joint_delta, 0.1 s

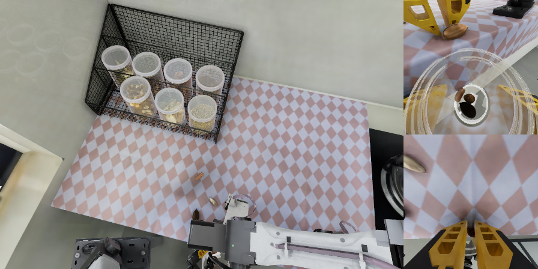R joints 82 91 48 -48 0 99, 33 -40 13, 0 -2 -100, -29 -96 2, 10. L joints -127 121 25 31 -59 -62, -39 -13 -55, 56 -69 -47, -77 -63 1, 81. Camera 56 40 694, 39 -2 -92, -3 -100 1

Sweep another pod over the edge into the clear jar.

R499507488513496551499 L516507498500498501489
